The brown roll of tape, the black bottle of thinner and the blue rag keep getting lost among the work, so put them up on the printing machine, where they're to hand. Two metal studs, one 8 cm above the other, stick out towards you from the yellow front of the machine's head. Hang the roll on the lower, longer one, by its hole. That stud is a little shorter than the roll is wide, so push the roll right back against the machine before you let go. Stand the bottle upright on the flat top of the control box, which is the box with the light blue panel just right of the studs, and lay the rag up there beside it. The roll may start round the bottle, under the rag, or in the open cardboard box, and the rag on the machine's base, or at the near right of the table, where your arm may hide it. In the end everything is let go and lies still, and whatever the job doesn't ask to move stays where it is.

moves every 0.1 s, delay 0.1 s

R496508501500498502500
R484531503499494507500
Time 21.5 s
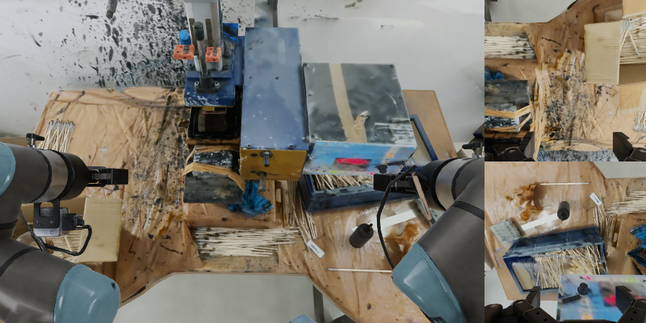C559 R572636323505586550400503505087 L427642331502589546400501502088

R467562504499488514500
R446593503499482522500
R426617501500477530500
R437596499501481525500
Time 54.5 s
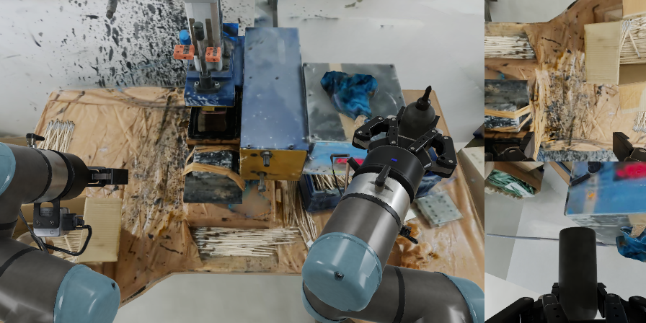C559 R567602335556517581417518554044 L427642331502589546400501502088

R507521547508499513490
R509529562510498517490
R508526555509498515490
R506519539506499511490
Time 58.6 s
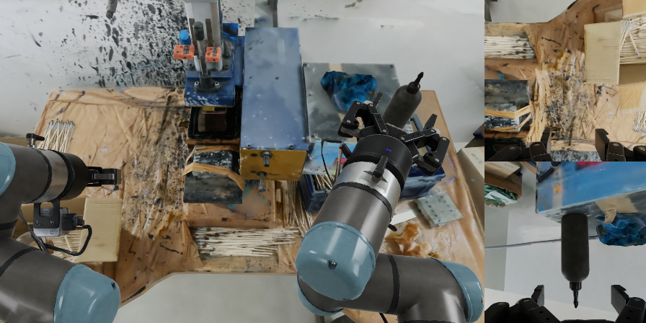C559 R563600339553517583415500553080 L427642331502589546400501502054

R498497497
R498497497
R498497497
R497496497
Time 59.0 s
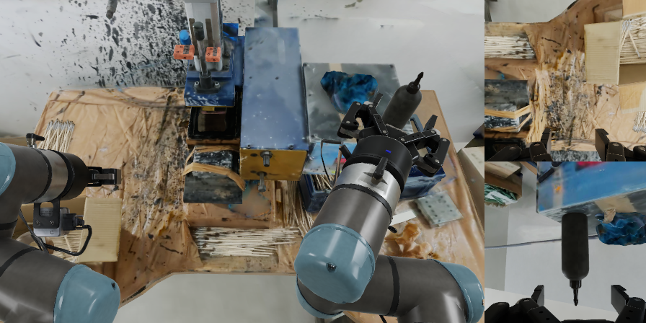C559 R562600338553517583415500553080 L427642331502589546400501502054

R497496497
R498497498
R498498499
R499498500
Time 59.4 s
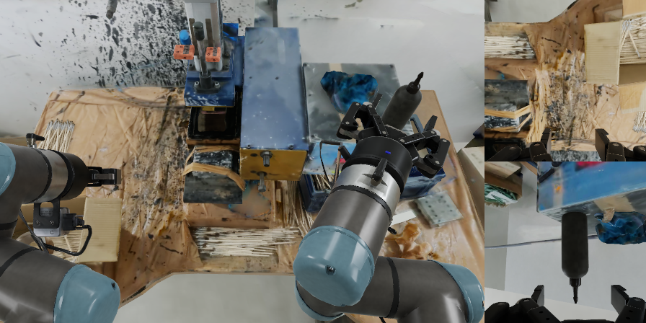C559 R562599337553517583415500553080 L427642331502589546400501502054

hold
hold
hold
hold
hold
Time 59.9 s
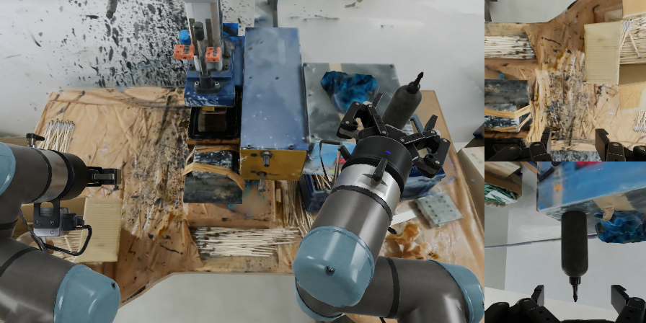C559 R562599337552517583415500553080 L427642331502589546400501502054

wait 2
L499501500500499500500
L497503501500495498500
L493507502499490496500
L488512503499483493500
L483518504498476491500
L478523504498469488500
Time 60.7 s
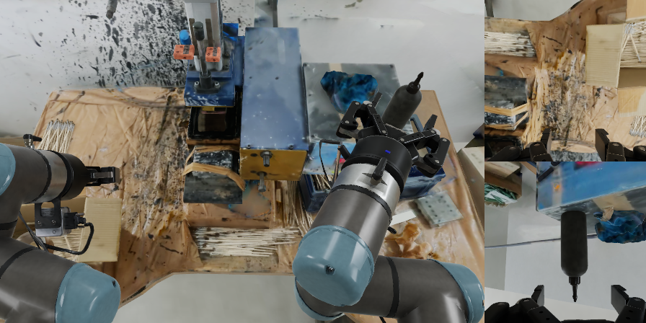C559 R562599338552517583415500553080 L426644331501589546400504495054

L473527504498463486500
L469531503498458484500
L466534502498453482500
L463537501499450481500
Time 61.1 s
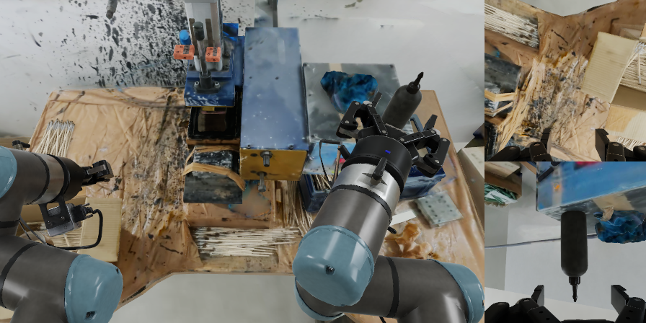C559 R562599338552517583415500553080 L420650332498590544407515466054

L461539499499447480500
L459540497500446480500
L458540495500445480500
L459540493501446481500
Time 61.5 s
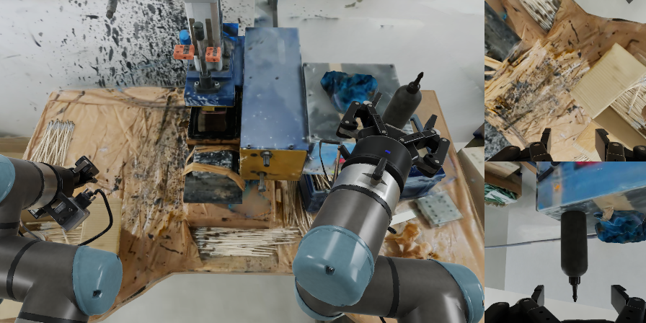C559 R562599338552517583415500553080 L411659332494591542434527430054

L460539492501448482500
L462537490501450483500
L465534490501454484500
L469530489501459486500
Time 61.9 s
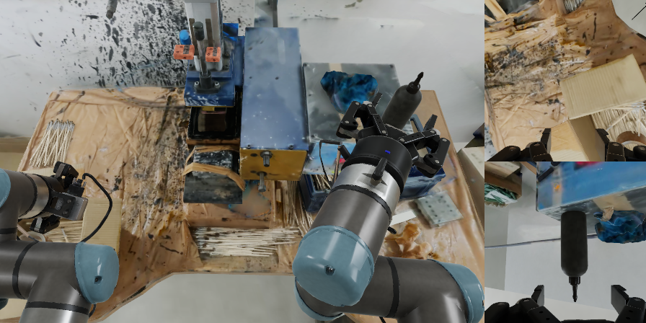C559 R562599337552517583415500553080 L401668330490592539475535410054

L473526490501465488500
L479521491501471491500
L485516493501479493500
L490511496501487496500
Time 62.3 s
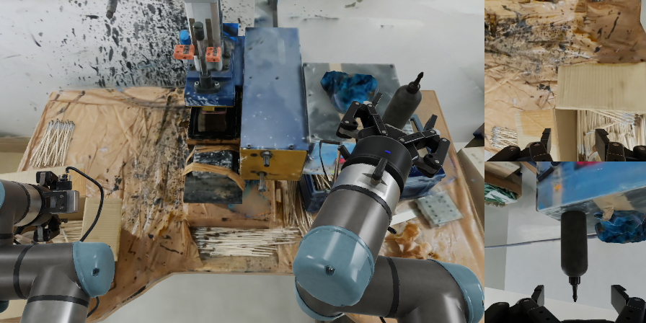C559 R562599337552517583415500553080 L394674328488593536507537407054

L494506497501492497500
L497504499500496499500
L499502499
hold
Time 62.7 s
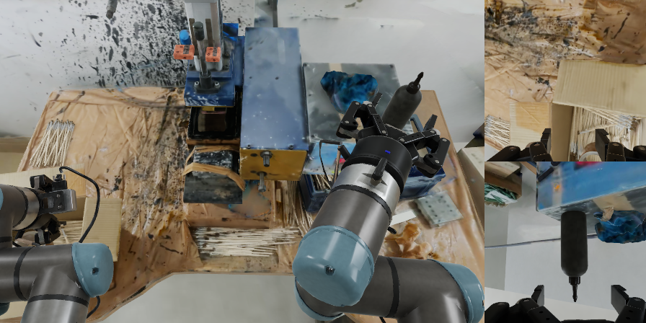C559 R562599337552517583415500553080 L392676327488593536516537409054

hold
hold
L500501500500499499500
L498503501501496498500
L495505502501492497500
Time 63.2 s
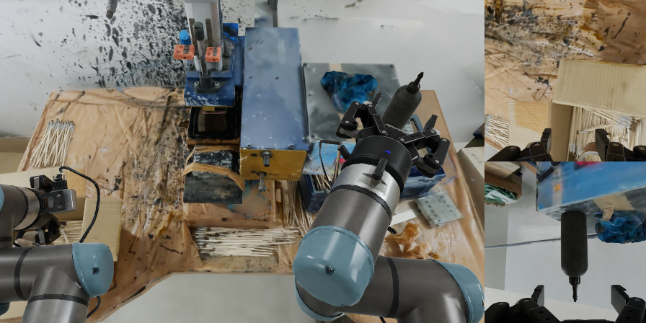C559 R562599337552517583415500553079 L392676327487593535517537409054

L491508502502486495500
L487511503503479493500
L484514503503473491500
L480517503504467489500
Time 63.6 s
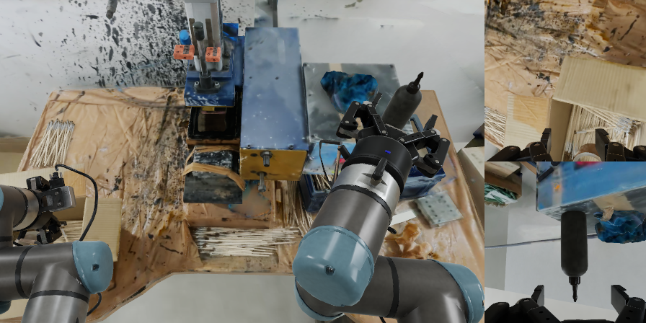C559 R562599337552517583415500553079 L390678328487593535528537411054

L477520503504462487500
L474523503505458486500
L472526502506455485500
L470528501506452484500
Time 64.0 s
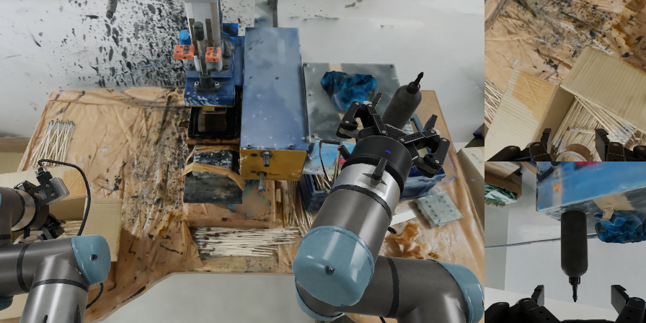C559 R562599337552517583415500553079 L385683328486593534557535426054

L468529499507450484500
L467530497507448483500
L467530495507447484500
L467530494507447484500
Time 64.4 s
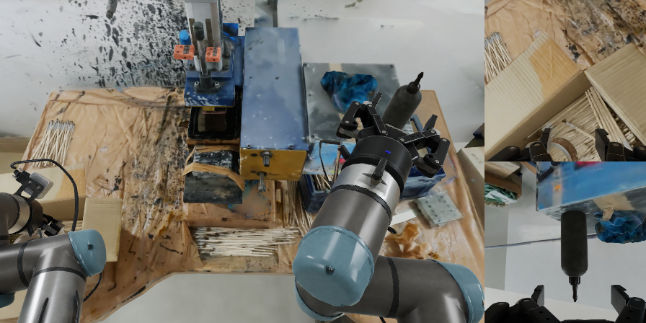C559 R562599337552517583415500553079 L378690328485593532586528457054

L468530493507448484500
L469530492508450485500
L470528491508453486500
L472527490507456487500
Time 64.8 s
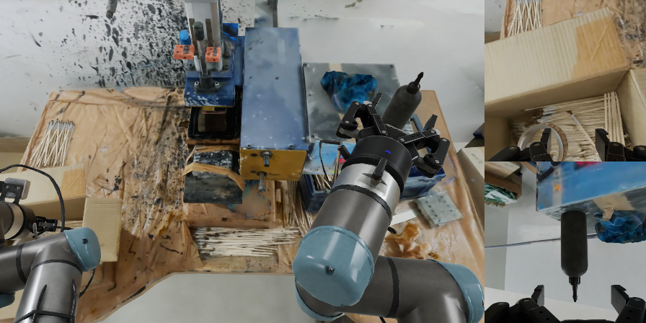C559 R562599337552517583415500553079 L370698327484594530598517500054

L475524490507459488500
L478522490506464489500
L481518492505469491500
L485514493504475493500
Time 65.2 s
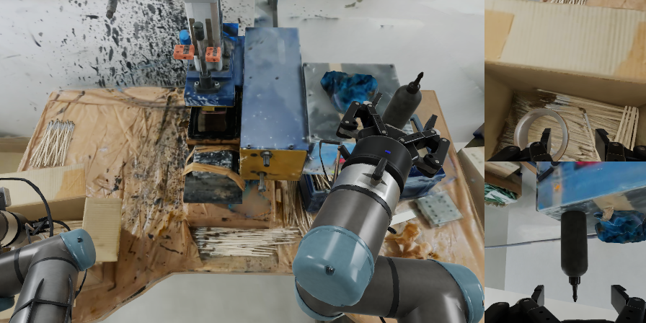C559 R562599337552517583415500553079 L364704324483594530594506534054

L489510495503482495500
L493506497502489497500
L496503498501494498500
L497501499501497499500
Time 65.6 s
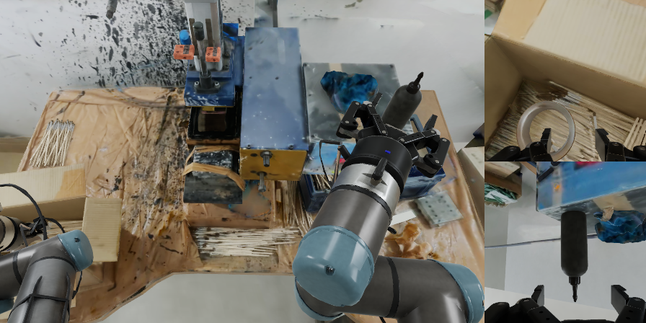C559 R562599337552517583415500553079 L361707323482594529587501550054

L498500500
hold
hold
hold
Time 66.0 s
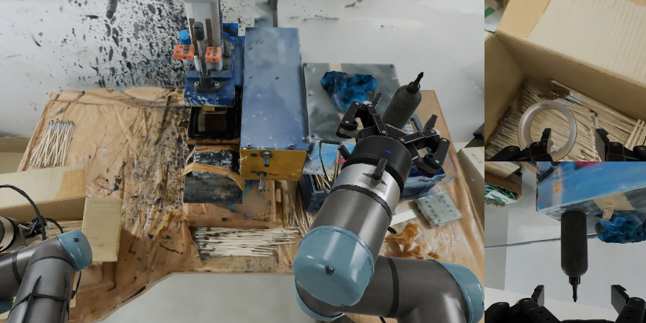C559 R562599337552517583415500553079 L360707323482594529586500552054

hold
hold
L499512503
L498539509
L497565511
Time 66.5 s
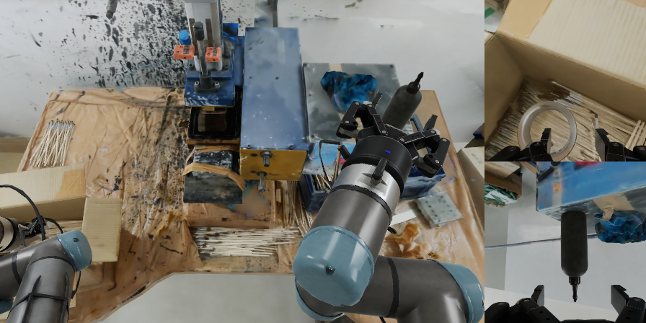C559 R562599337552517583415500553079 L360708323482594529586500552054

L498571510
L499557506
L500538503
L500521501
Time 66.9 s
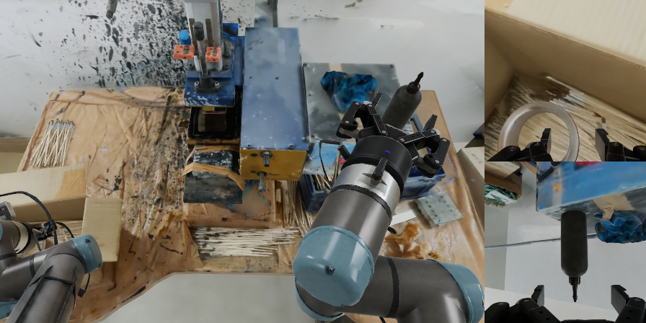C559 R562599337552517583415500553079 L359722326482594530586500552054

L501511500
L501505500
L501503500
hold
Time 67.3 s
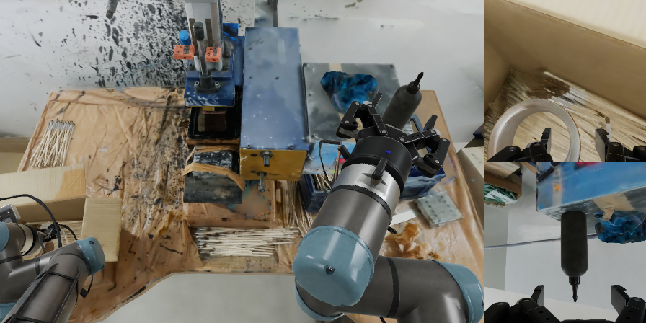C559 R562599337552517583415500553079 L359726326482594530586500552054

hold
hold
hold
hold
L500499499500500500460
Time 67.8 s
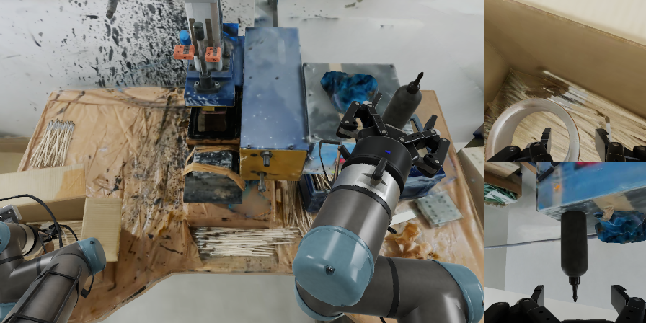C559 R562599337552517583415500553079 L359726326482594529586500552054

L500499499500500500460
L500499500500500500460
L499499500
L499499500500500500461
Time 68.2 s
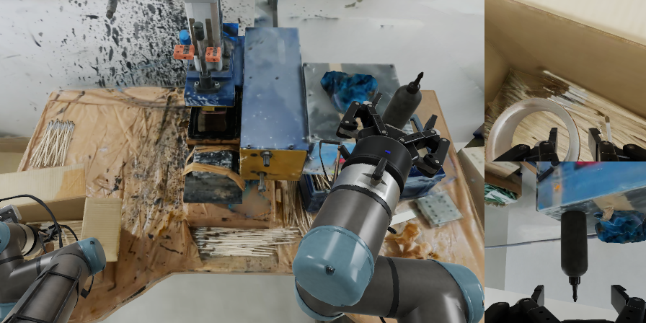C559 R562599337552517583415500553079 L359726326482594529586500552032

L499499500500500500476
L499499500500500500485
L500499501500500500485
L500499501500500500485
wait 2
L500487500
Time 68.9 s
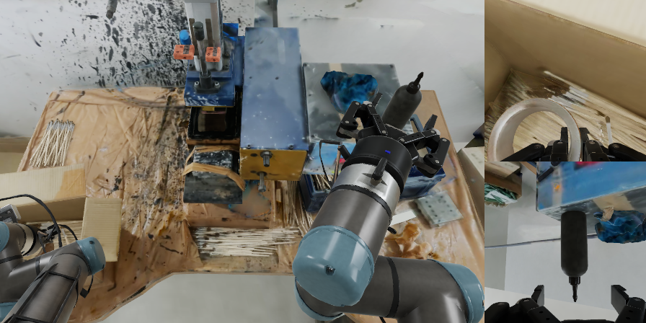C559 R562599337552517583415500553079 L359726326482594529586500552016

L500474500
L500450500
L500431500
L511420496499504501490
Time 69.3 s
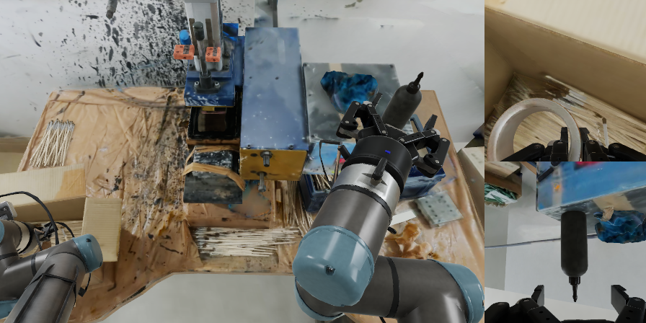C559 R562599337552517583415500553079 L359720326482594529586500552016

L521415493498507502490
L539420487496514505490
L553426483495519508490
L546447485495516507490
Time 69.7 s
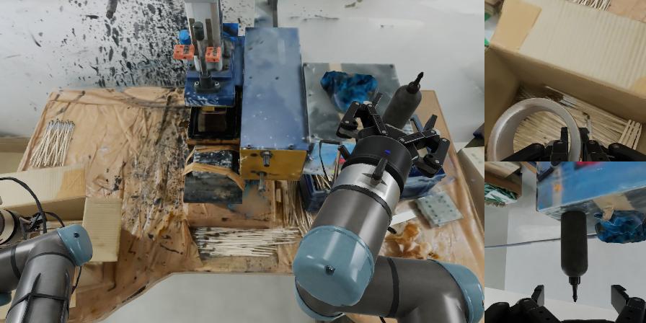C559 R562599337552517583415500553079 L364701325482594529588502547016

L550453483494519509490
L552457483493522510490
L555458482492525512490
L556458481491527513490
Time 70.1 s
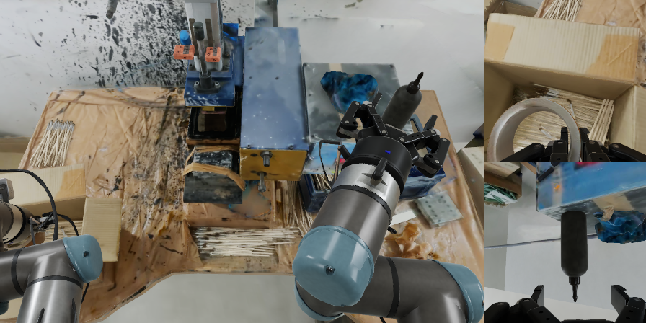C559 R562599337552517583415500553079 L376688321480594527594511532016

L555460481491528514490
L552462481490529515490
L549464482490529516490
L547466483490529516490
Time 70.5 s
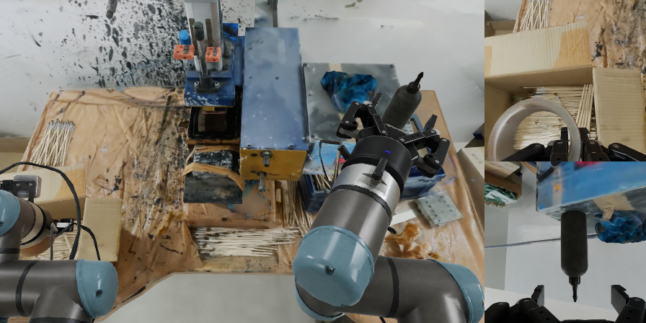C559 R562599337552517583415500553079 L390678316475594525597523508016

L545467483490529517490
L543469484491529517490
L541470485491529517490
L539471485491528517490
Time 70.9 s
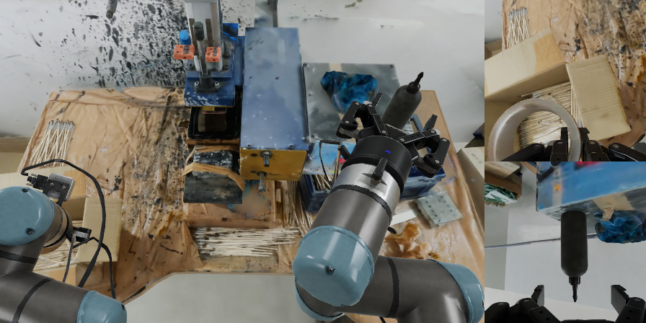C559 R562599337552517583415500553079 L401670312469592524592536482016

L537472486491528517490
L536473486490528517490
L535474487490528517490
L534475487490529517490
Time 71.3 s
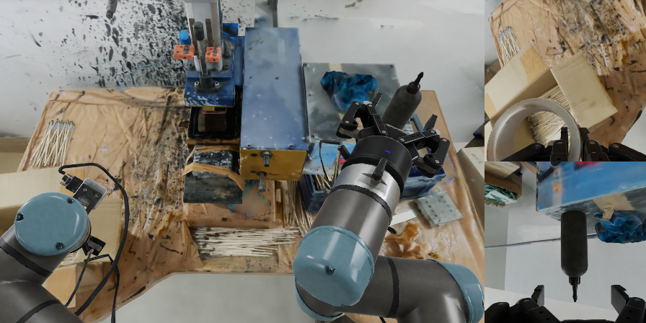C559 R562599337552517583415500553079 L410663308462589525579546459016

L533475487491529517490
L532476488491529517490
L531476488491529517490
L530477488491528517490
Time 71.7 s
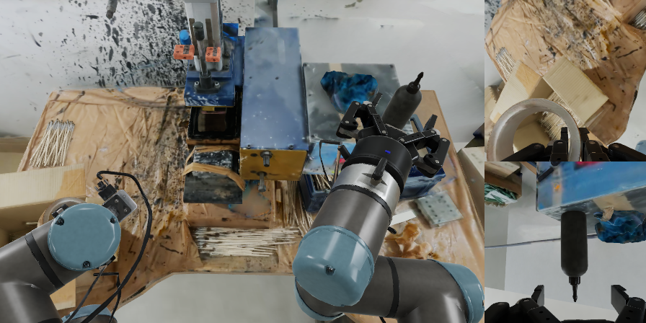C559 R562599337552517583415500553079 L419657305456585528559551438016

L530477488491528517490
L530478488491528517490
L529479488490528517490
L529479488490528518490
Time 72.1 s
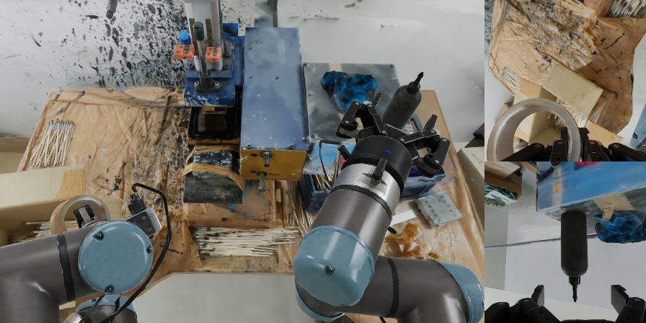C559 R562599337552517583415500553079 L426652302451581533535553423016

L528479488490528518490
L528479488490528518490
L527480488491529517490
L527480488491529517490
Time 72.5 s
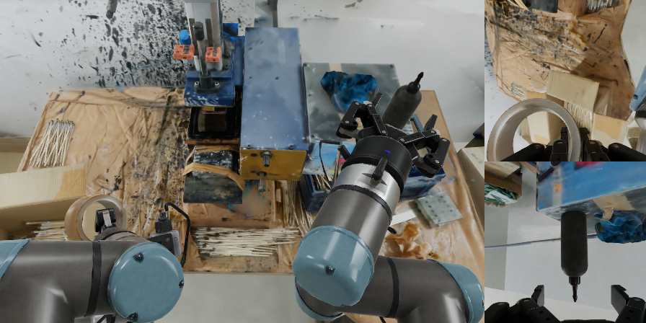C559 R562599337552517583415500553079 L433647299448576538508549413016

L526481488491529517490
L526481488491528517490
L525481487490528518490
L525481487490528518490
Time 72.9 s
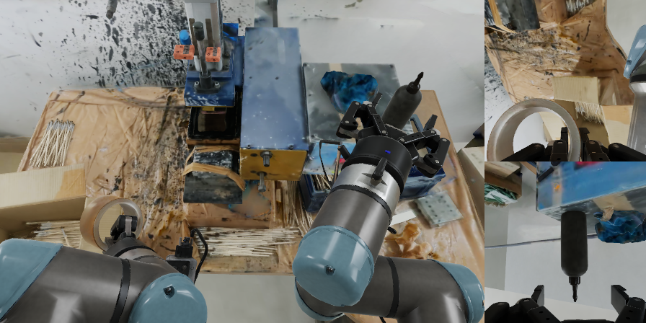C559 R562599337552517583415500553079 L439642296448572545481541411016

L524482487490528518490
L524482486490528518490
L523482486491528517490
L523482486491528517490
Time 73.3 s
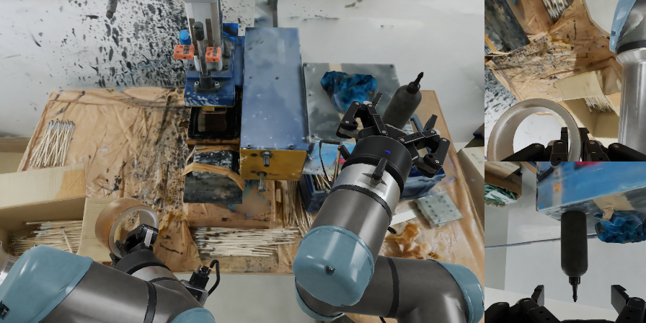C559 R562599337552517583415500553079 L445637293449569552455529416016

L517487489493522513490
L512491492495515509490
L507495495497509505490
L504498497499504503490
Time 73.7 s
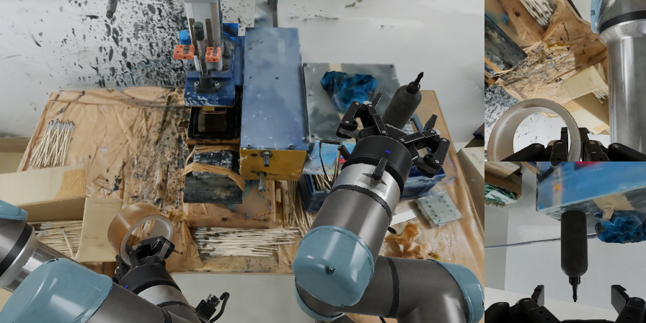C559 R562599337552517583415500553079 L449634290452566557437518425016

L502499499
hold
hold
L504503502500502500490
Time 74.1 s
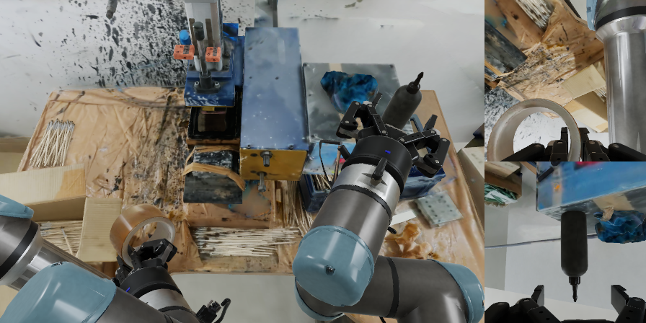C559 R562599337552517583415500553079 L450634290452566558434517426016

L515511508500507500490
L532522516501515501490
L550533527502524502490
L567543537504533504490
L579549545507539507490
